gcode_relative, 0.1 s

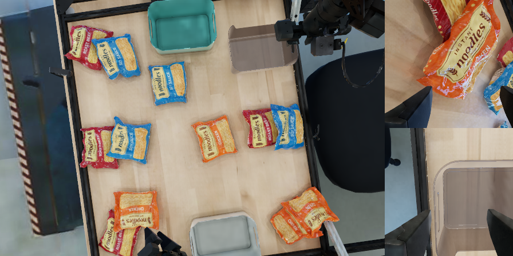R -309 -204 145, 5 10 -99, 100 -3 5, 45. L 159 265 86, 42 -60 -68, 40 -55 73, 55. Camera 9 -2 799, 0 -2 -100, -99 15 0

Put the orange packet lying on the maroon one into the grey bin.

T1 G91 G1 X-3.7 Y-0.3 Z-4.4 A-1.0 B-0.5 C-0.1 S44.0
T2 G91 G1 X0.7 Y-2.2 Z-4.0 A-0.1 B0.1 C0.0 S54.7
